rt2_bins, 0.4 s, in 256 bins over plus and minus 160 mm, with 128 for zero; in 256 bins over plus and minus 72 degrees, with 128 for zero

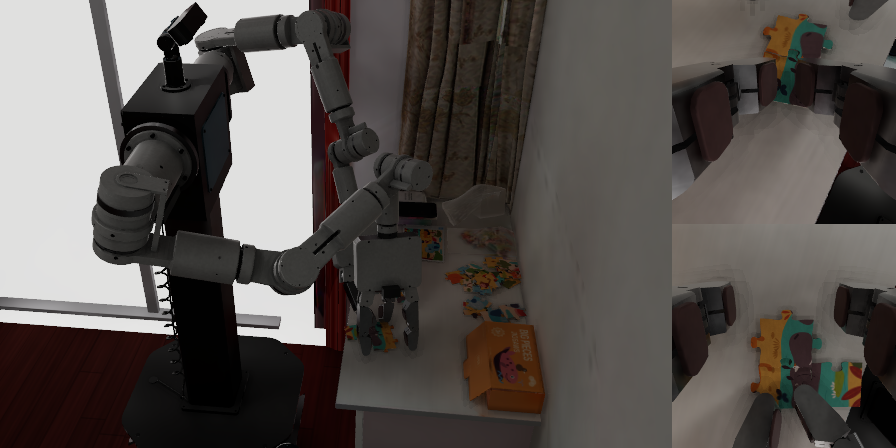R 530 -243 28, 6 -29 -96, -97 -24 2, 101. L 501 -148 18, 30 -58 -76, -89 -46 0, 28. Camera 539 -1560 1284, -9 82 -56, 99 10 0

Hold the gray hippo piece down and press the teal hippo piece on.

0 129 126 131 128 128 127 0 128 128 128 128 128 128 185
